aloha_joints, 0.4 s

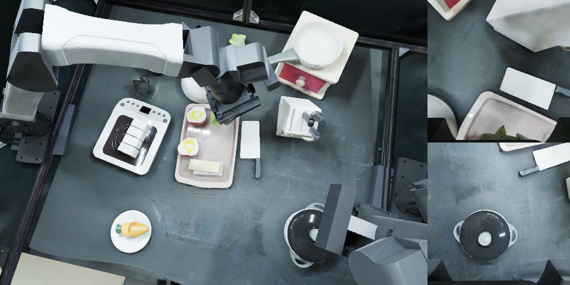R joints 35 73 66 -71 10 37, -104 -286 175, 5 27 -96, 99 -14 1, 39. L joints 10 130 112 -53 2 -17, 108 2 78, 6 -32 -95, -85 -51 12, 40. Camera -114 -29 712, 23 6 -97, 20 -98 -1
[0.171, 2.273, 1.956, -0.922, 0.028, -0.304, 0.55, 0.608, 1.282, 1.157, -1.234, 0.176, 0.650, 0.53]

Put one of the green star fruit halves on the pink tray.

[0.152, 2.240, 1.903, -0.888, 0.045, -0.257, 0.50, 0.608, 1.282, 1.157, -1.234, 0.176, 0.650, 0.54]
